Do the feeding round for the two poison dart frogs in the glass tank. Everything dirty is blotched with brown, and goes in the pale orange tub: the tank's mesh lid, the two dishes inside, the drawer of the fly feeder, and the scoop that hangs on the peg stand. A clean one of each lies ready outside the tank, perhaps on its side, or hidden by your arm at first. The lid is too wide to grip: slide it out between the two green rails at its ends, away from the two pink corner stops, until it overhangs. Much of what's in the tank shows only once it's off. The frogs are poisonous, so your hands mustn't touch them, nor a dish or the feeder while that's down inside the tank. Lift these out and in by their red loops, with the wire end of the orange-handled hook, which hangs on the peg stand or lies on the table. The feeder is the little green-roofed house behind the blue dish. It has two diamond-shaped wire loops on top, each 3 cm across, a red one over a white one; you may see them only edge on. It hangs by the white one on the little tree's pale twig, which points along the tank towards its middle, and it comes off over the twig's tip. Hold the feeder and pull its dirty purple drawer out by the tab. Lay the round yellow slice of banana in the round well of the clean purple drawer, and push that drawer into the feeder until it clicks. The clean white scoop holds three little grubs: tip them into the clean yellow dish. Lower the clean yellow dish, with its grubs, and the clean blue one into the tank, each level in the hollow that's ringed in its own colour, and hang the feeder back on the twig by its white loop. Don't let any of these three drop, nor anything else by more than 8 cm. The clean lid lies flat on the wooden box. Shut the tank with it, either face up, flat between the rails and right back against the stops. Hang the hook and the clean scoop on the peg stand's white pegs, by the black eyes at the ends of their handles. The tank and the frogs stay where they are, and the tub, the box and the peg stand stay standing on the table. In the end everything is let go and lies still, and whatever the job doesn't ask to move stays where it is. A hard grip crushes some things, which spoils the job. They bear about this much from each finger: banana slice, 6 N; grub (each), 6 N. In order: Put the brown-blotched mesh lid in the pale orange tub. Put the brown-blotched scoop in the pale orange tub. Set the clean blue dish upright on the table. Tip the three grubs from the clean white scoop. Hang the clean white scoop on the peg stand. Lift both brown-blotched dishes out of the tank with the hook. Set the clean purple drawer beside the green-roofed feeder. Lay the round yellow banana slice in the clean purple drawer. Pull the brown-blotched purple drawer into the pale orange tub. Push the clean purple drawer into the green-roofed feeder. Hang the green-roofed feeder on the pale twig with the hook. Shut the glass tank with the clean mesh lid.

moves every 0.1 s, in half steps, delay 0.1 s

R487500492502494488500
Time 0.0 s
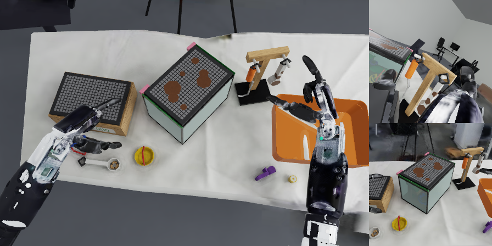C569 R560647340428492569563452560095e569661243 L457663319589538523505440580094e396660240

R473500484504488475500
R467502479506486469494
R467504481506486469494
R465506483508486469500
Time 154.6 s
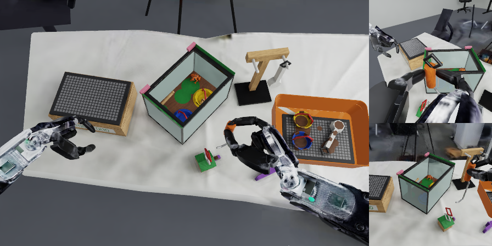C569 R522632303428532561566505575015e599602233 L441667308576564512486499599033e380627241

hold
R513508518500504500490
R525520533500508500490
R531530544500510498490
R535536549498512498490
R533534548498512500490
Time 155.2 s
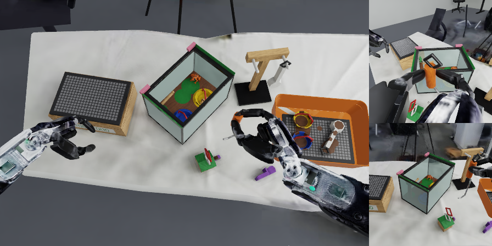C569 R526634308431532565570504572015e599604235 L441667308576564512486499599033e380627241

R533536546498512500490
R533538548498510500490
R533538548498510500490
R534538550500512500490
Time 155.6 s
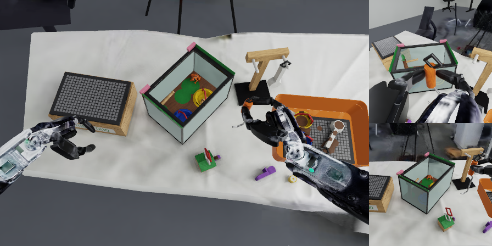C569 R533640319437533570576504565015e598607239 L441667308576564512486499599033e380627241

R534538550500512498490
R531536544498510498490
R518522528498506500490
R512518525498504500490e494524511
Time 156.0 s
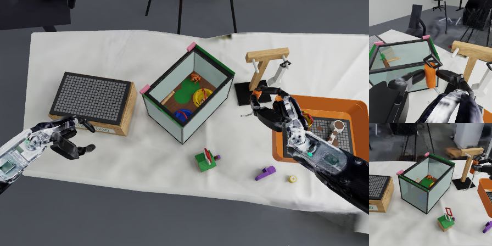C569 R541647329444533576581504558015e596612243 L441667308576564512486499599033e380627241

R510518527500504500490e492526513
R510520525
R507514521498502500490
R504510516
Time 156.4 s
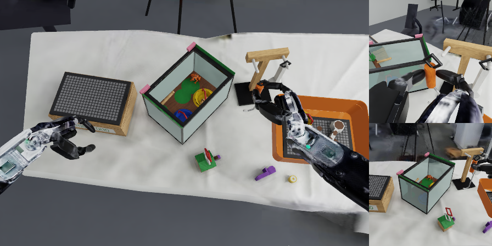C569 R543650334446534577583504556015e594615245 L441667308576564512486499599033e380627241

R498506512
R496504513
R496504513
R496504513
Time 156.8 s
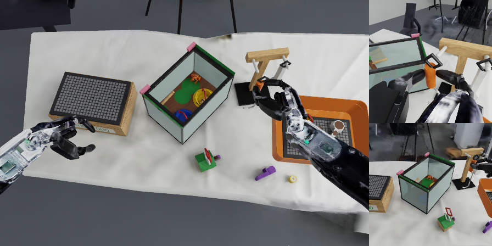C569 R544651337446534577583504556015e593617247 L441667308576564512486499599033e380627241

R496504511
R496504511
R497502507
R496502503
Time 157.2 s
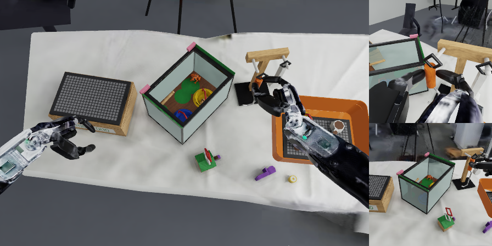C569 R543652339446534577583504556015e592617249 L441667308576564512486499599033e380627241

hold
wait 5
R497506505
R495510507500498502490
R494508511
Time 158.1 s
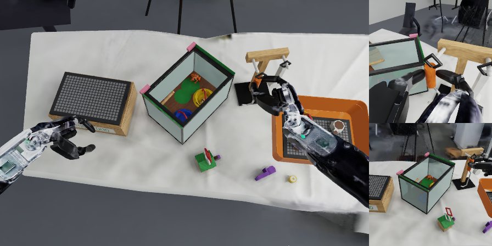C569 R543653340446534577583504556015e591618250 L441667308576564512486499599033e380627241

R496506513
R496504515
R496504517
R496502517
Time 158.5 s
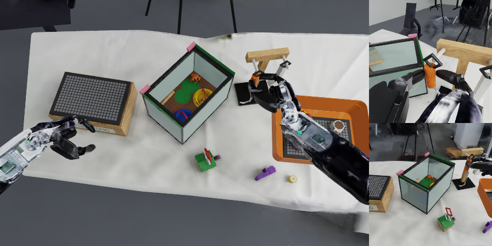C569 R542654343445534577582505557015e590619252 L441667308576564512486499599033e380627241

R496502515
R498502512
R497502510
R497500510
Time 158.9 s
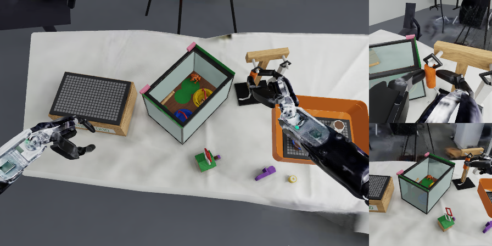C569 R542654346445534577582505557015e588620254 L441667308576564512486499599033e380627241

R497504507
R498506502
R500504500
hold
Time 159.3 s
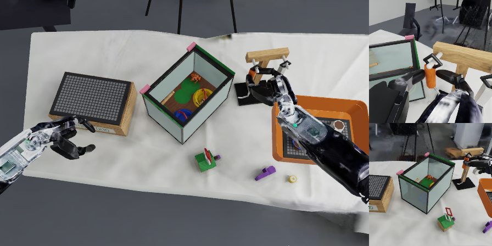C569 R541655347445533577582505557015e587621255 L441667308576564512486499599033e380627241

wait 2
R500502500500500502524
R500502500500500502524
R500502500500500500514
R500500500500500500505
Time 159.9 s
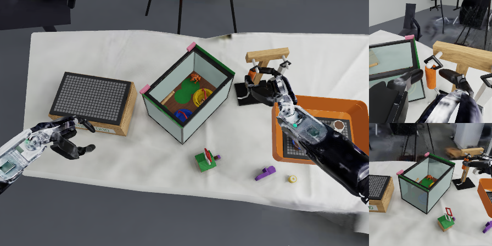C569 R541655347445533577582505557026e587621255 L441667308576564512486499599033e380627241

hold
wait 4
R513492480500500500507
R527484462500500500507
R530482457505490491509
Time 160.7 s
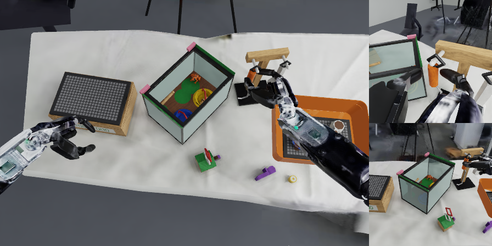C569 R542654344444533576582505557030e589620253 L441667308576564512486499599033e380627241

R520486457510480484507
R512494458511474480509
R508500460511472478507
R509504462511472478508
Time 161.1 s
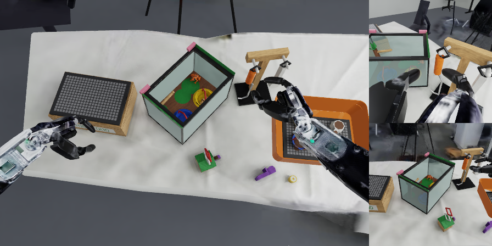C569 R545653335437535569572493569037e594615247 L441667308576564512486499599033e380627241

R507504463513470480507
R507506463513470478508
R507508465511472478506
R507510465511472480508
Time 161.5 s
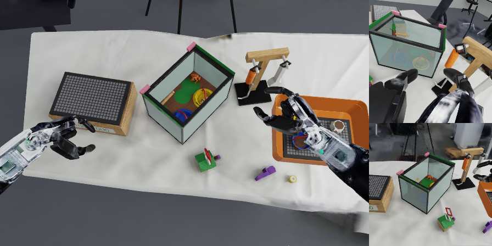C569 R546654327428540557552476582042e595611243 L441667308576564512486499599033e380627241

R507512465511470480507
R509512464511470478507
R509512466513472478506
R508514469513472478507
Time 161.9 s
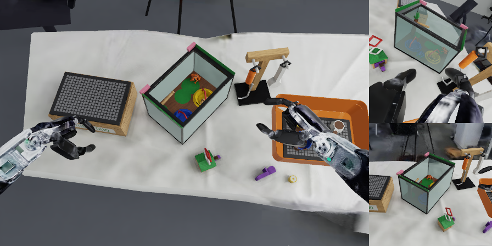C569 R547658320423547544528463589047e596609241 L441667308576564512486499599033e380627241

R506516469511472480506
R508514471511470480507
R510516470513470478506
R508516473513472478507
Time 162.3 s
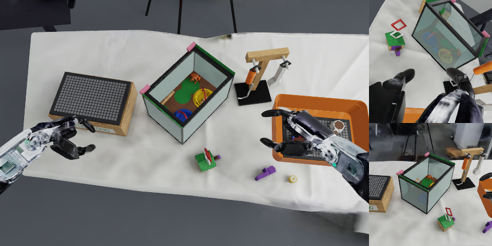C569 R547661313423555531502453588052e597607241 L441667308576564512486499599033e380627241

R506516473511472480506
R506514475511470480507
R507514477513470480506
R507514479513472480506
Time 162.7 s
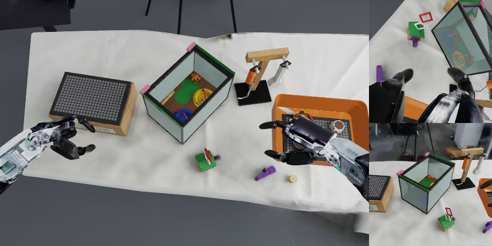C569 R548665307426565519475448581056e596606241 L441667308576564512486499599033e380627241

R507516477513472480505
R505516479513470480506
R505516479511470478505
R503514481511470478506
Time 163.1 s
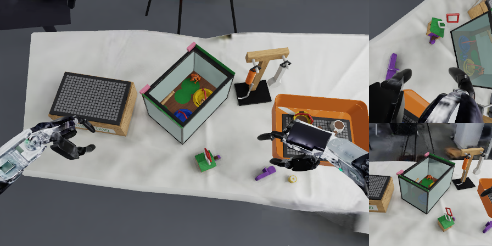C569 R550669302434574510451446568061e596605241 L441667308576564512486499599033e380627241

R501514482511470480505e500502500
R499514482512470482506e500504500
R501518482512470482505
R502518484511470480505
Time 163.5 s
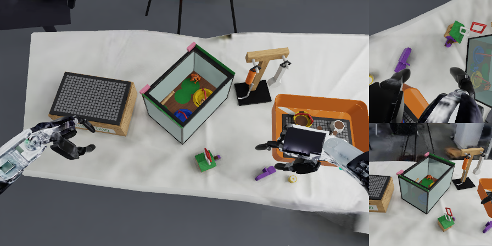C569 R551673298444583504429451551064e596605242 L441667308576564512486499599033e380627241

R500514486511470480505
R498512486511470480505
R500514488511470480500
R501512490511468480500
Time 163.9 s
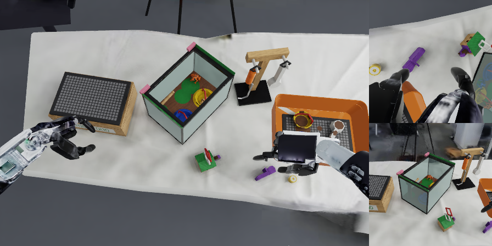C569 R551677295457591500414459530067e595604243 L441667308576564512486499599033e380627241

R499512490511468480500
R499512490513470480500
R499512492513470480500
R499512494511470480500
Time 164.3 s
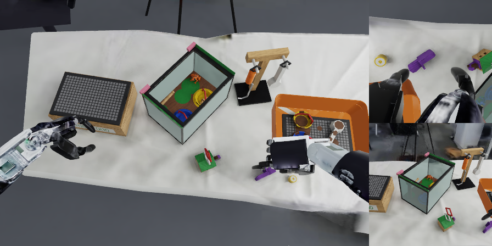C569 R552680292472596500404472506067e594603245 L441667308576564512486499599033e380627241

R497512494511470480500
R499510496511468480500
R500508498512470482500
R498504498506482489500
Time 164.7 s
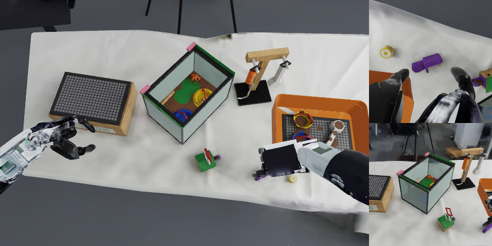C569 R552683291486599504402487483067e593603247 L441667308576564512486499599033e380627241

R498506498506482489500
R500508500510476482500
R498506500506482487500
R498504500506482489500
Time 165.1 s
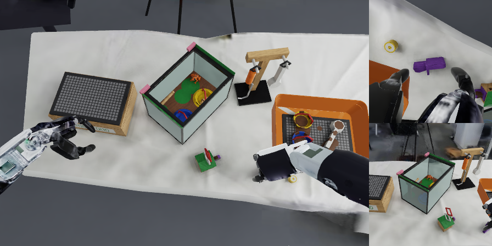C569 R552684291495600508405498468067e592602249 L441667308576564512486499599033e380627241

R500506500510476484500
R498504500507484491500
hold
hold
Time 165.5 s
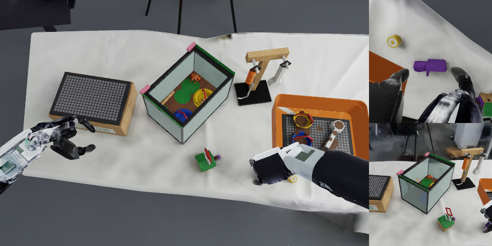C569 R552686291501599512409506458067e590602250 L441667308576564512486499599033e380627241

hold
R500508502
R500516502
R502520500498500498500
R502516498
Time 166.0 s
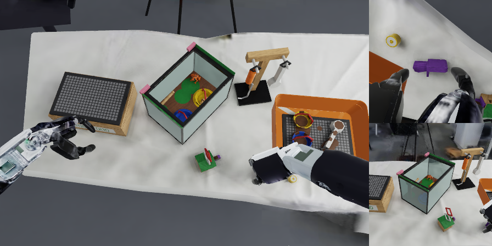C569 R552687291501599512410507458067e590603251 L441667308576564512486499599033e380627241

R502514500
R502514500
R500514500
R500512500
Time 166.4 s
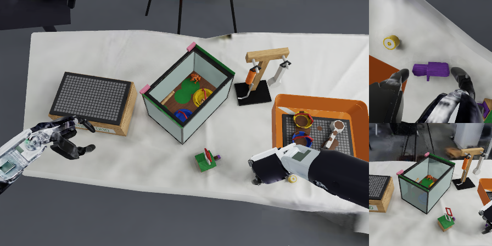C569 R553690292502599512410507458067e589604252 L441667308576564512486499599033e380627241

R502512498
R502508498
R500504498
R500502498498500500474
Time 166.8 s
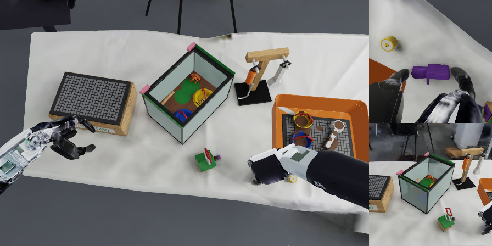C569 R553691292502599512410507458067e589605253 L441667308576564512486499599033e380627241

R500502498498500500474
R502500500500500500487
R502500498500500500492
R502500498500500500492
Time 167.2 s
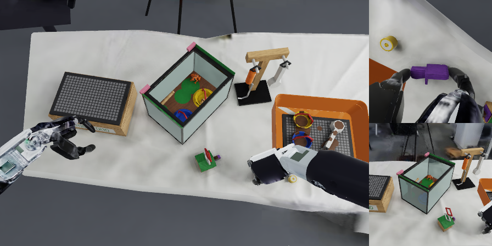C569 R553691292502599511410507457058e589605253 L441667308576564512486499599033e380627241

R502500500500500500492
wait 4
R500480500
R500458500
R499446504
R497448505
R497468505
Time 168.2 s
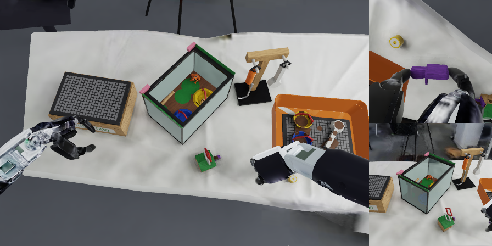C569 R553686291502599511410506457058e590602251 L441667308576564512486499599033e380627241

R499488504
R498496502
R498498502
hold
R498498502
R498498502
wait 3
R488500500511498508490
R478502499525494517490
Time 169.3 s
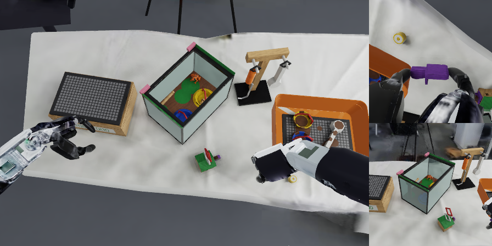C569 R552682292501599513410506457058e591600249 L441667308576564512486499599033e380627241

R475506494529494520490
R475508492529494520490
R473508492529494520490
R473508492529494520490
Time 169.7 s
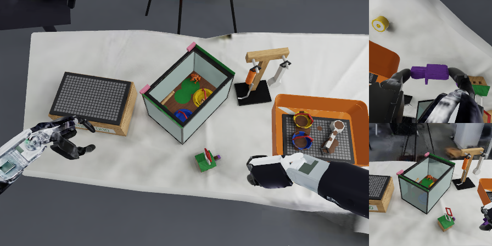C569 R546682292485593534412503453058e593601245 L441667308576564512486499599033e380627241

R473508492529494522490
R475510492529494522490
R475510492529494520490
R475512492527492520490
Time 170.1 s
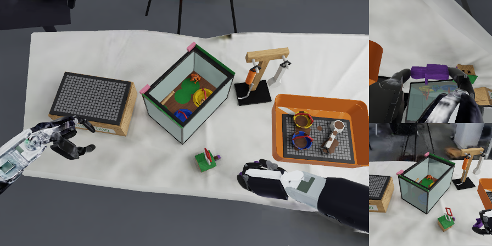C569 R540682292469578554414501449058e595604243 L441667308576564512486499599033e380627241

R475512492527492520490
R475512492529494520490
R473512492529494520490
R475514492525494521490
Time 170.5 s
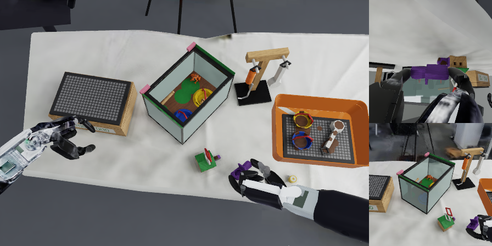C569 R535683292456558568417501445058e596608243 L441667308576564512486499599033e380627241

R485512492514496512490
R489510492512496510490
R485506494516496512490
R485510494516496512490
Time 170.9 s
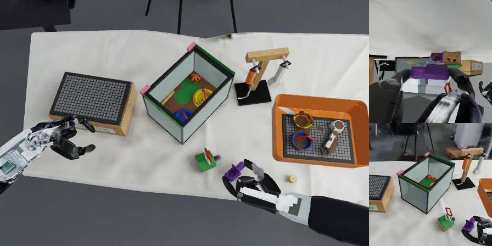C569 R531684291448543574419501442058e595613244 L441667308576564512486499599033e380627241

R489508496511498508490
R491506495509498507490
R489504496511496508490
R488506498512496510490
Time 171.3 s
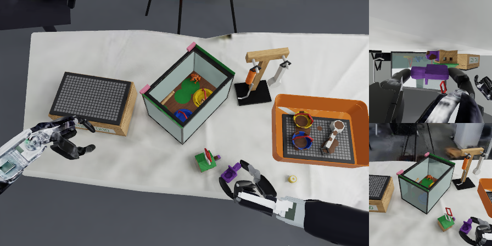C569 R529685291444532576420502440058e595618244 L441667308576564512486499599033e380627241

R490506497512498510490
R493504497505500505490e503520490
R497504496e503512490
R501504496
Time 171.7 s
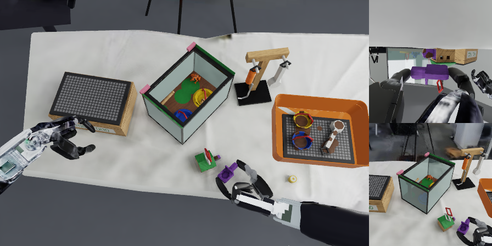C569 R527685291441524577421502439058e595621244 L441667308576564512486499599033e380627241

R501502496
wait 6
R502514500
R506530499
R502532500
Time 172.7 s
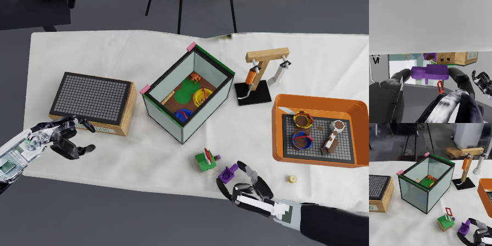C569 R528687291441524577421502439058e595623243 L441667308576564512486499599034e380627241

R500528498
R498514498500500502519
R498506498500500500519
R498500500500498500510
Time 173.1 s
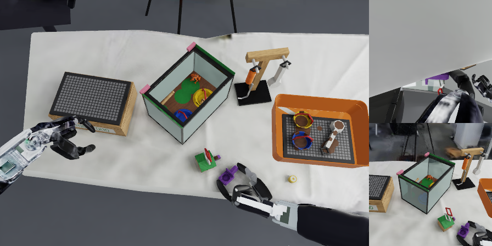C569 R528691291441524577421502439061e594626243 L441667308576564512486499599034e380627241

hold
hold
hold
hold
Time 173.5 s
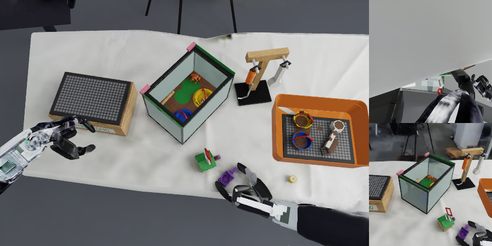C569 R528691290441524577421502439065e594625243 L441667308576564512486499599034e380627241

R503480493
R508460489
R512434488e525454464
R513418490e526444458
R511430494
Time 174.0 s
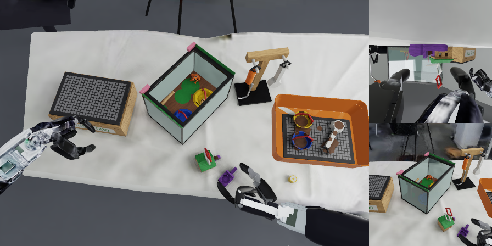C569 R529682288440524576422501438065e597619240 L441667308576564512486499599034e380627241

R510446499
R504472499
R502490502
hold
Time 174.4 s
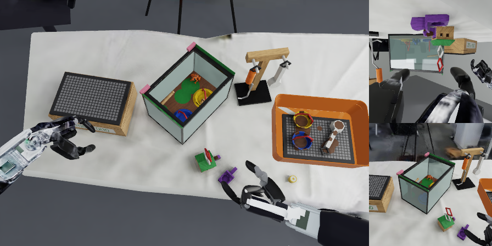C569 R530673287441524577421502438065e599612235 L441667308576564512486499599034e380627241

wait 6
R508502499491510509500
R514504500484518516500
R518506497479520519500
R520506497477520522500
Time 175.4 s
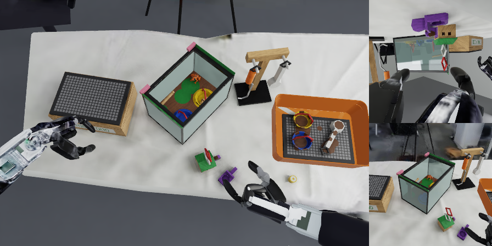C569 R531673288444525579418494444065e599612235 L441667308576564512486499599034e380627241

R520508497479522521496
R520508497479522521500e506514475
R518508497477520522500e508516471
R521510495477522522500
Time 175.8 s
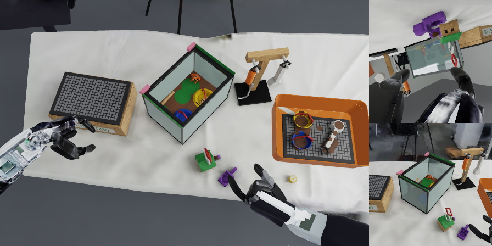C569 R535673288452529583413473459066e600613232 L441667308576564512486499599034e380627241

R520510495477522522500
R520508497477522522500
R520506497479522521495
R520506497479522521495e506514471
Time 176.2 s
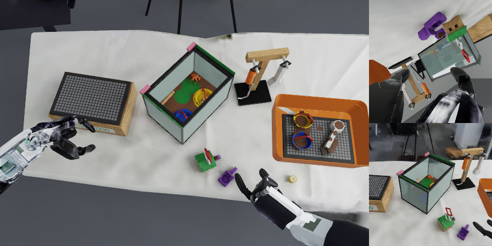C569 R540675288461538584414451482065e601614227 L441667308576564512486499599034e380627241

R518508497479520521495e505516467
R521512493477522522500
R520510495477522522500
R520508497477522522500
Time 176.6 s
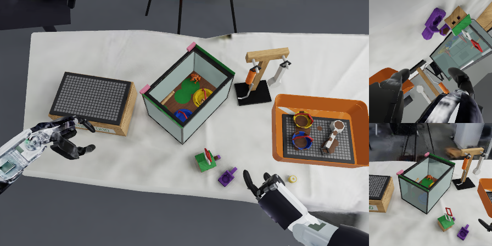C569 R543676288468545583422437504060e602616223 L441667308576564512486499599034e380627241

R520508497479522521495
R520508497479520521495
R518508497477520522495e502510473
R520506497477522522500e502510473
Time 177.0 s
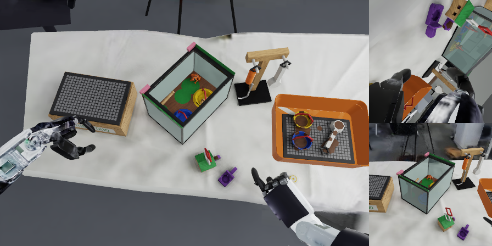C569 R547677288472553580435428525054e602616220 L441667308576564512486499599034e380627241

R519510493477524522500
R520510495479522521500
R520508497479520521500
R520508497477520522500
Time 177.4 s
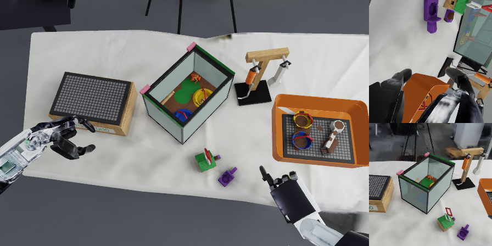C569 R551678288475561575453425546052e602617216 L441667308576564512486499599034e380627241

R520508499477522522495
R522508497479522519495
R522508497479522519495
R522508497477522522500
